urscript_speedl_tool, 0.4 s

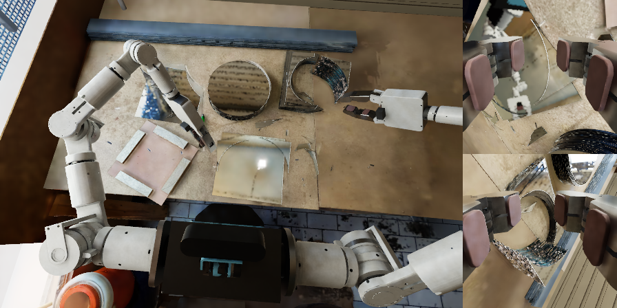R 492 889 518, -59 64 49, -47 -77 43, 51. L -94 977 354, 37 86 -36, -59 52 62, 50. Camera 1088, 1 95 31, 100 -1 0

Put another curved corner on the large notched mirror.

speedl(in_tool([0.000, 0.000, 0.000, 0.00, 0.00, 0.00]), a=5) # right
rq_move(128) # right
speedl(in_tool([-0.040, -0.006, 0.041, 0.17, -0.01, 0.01]), a=5) # left
rq_move(131) # left
